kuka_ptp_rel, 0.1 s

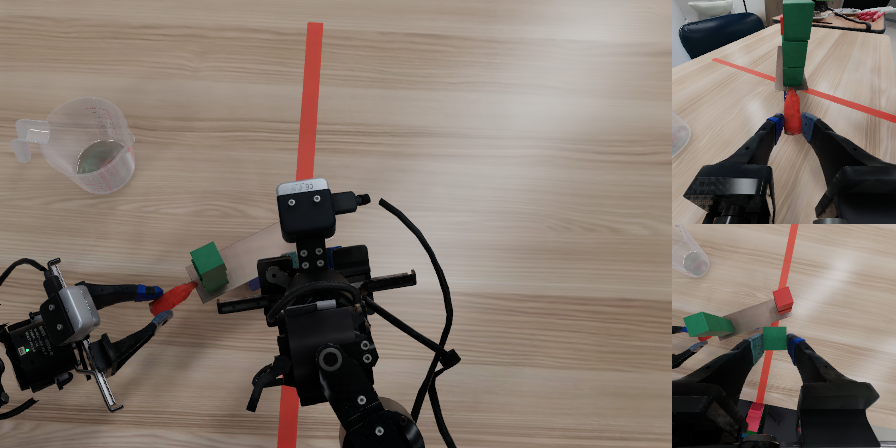R joints -1 5 -34 112 -4 -21 -72, 273 -26 161, 57 13 -81, 23 -97 0, 24. L joints -12 -41 61 44 -12 -24 -56, 241 129 66, 50 -82 -28, -86 -51 -3, 19. Camera 56 -65 908, 32 2 -95, 7 -100 0

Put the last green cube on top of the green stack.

R: PTP_REL {A1 2.21, A2 -0.01, A3 -2.95, A4 -0.22, A5 0.68, A6 -0.59, A7 -0.89}
R: GRIP(0.0)
L: GRIP(0.0)
